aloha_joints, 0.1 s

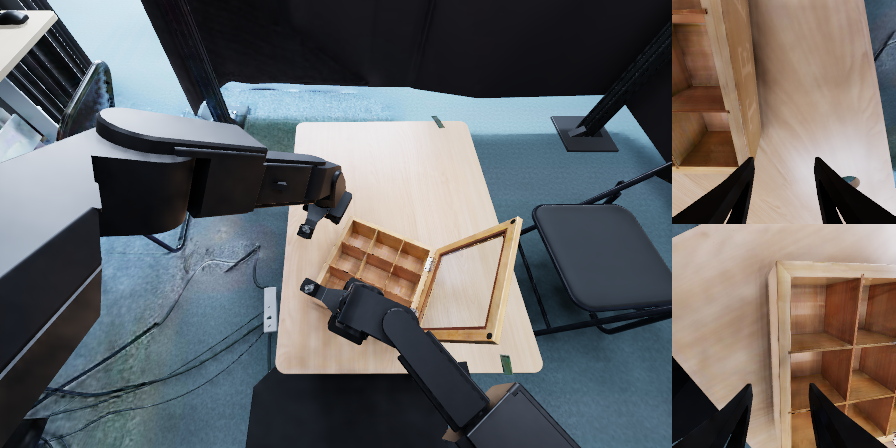R joints 2 2 37 -90 13 27 70, 374 6 112, 25 9 -96, 89 -42 19, 44. L joints 60 -7 -111 51 -82 -21 45, 597 56 114, 5 -4 -100, 42 91 -2, 45. Torso joints 40. Base. Camera 219 27 735, 50 1 -87, 1 -100 -1
[1.044, -0.128, -1.944, 0.883, -1.438, -0.366, 0.789, 0.45, 0.041, 0.039, 0.638, -1.579, 0.232, 0.471, 1.229, 0.44, 0.040, 0.000, 0.000, 0.000]

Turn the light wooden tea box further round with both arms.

[1.046, -0.135, -1.944, 0.876, -1.438, -0.351, 0.790, 0.46, 0.042, 0.034, 0.644, -1.579, 0.248, 0.460, 1.225, 0.46, 0.040, 0.000, 0.000, 0.000]
